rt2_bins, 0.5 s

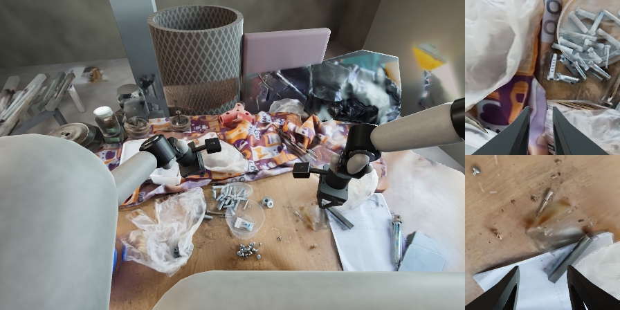R 437 -201 132, 2 5 -100, 94 -35 0, 43. L 559 163 117, 25 -37 -89, -95 -28 -15, 20. Base. Camera 65 60 691, 70 0 -71, 0 -100 0

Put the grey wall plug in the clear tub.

0 128 128 128 128 128 128 133 140 103 105 129 128 107 195 128 128 128
